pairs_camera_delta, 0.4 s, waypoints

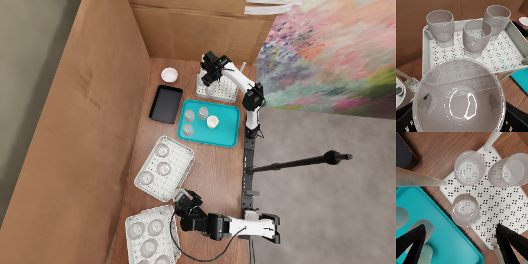R 77 -332 1247, -18 9 98, 76 -63 19, 82. L -77 302 906, -58 -33 75, 65 -74 17, 70. Camera 1310, 0 -27 -96

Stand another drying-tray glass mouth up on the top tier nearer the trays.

R: position x=+13 y=+16 z=+25 rotation rx=-4.0 ry=+4.1 rz=-0.1 grip=-1 | L: position x=-1 y=-3 z=-12 rotation rx=+0.5 ry=-2.0 rz=+0.6 grip=-18
